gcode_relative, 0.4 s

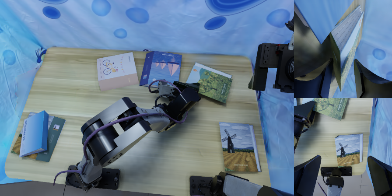R 270 -280 308, 47 -2 -88, -3 -100 1, 87. L 375 -148 37, 84 -30 -46, 44 -15 89, 38. Camera 53 0 723, 36 7 -93, 8 -100 -4

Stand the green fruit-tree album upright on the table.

T2 G91 G1 X5.5 Y-2.6 Z-3.9 A0.1 B-0.1 C0.3 S39.3
